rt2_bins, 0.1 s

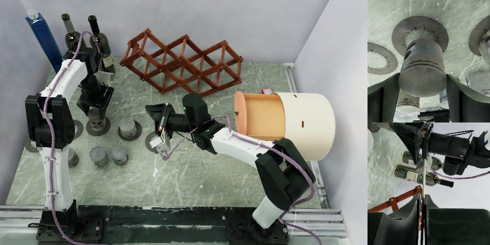R 335 64 216, 22 94 -26, -3 27 96, 2. L 407 280 82, 0 -2 -100, -23 -97 2, 57. Camera -150 -23 944, 52 -3 -85, 0 -100 4

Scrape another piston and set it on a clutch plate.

0 128 128 128 128 128 128 255 128 128 128 128 127 128 207
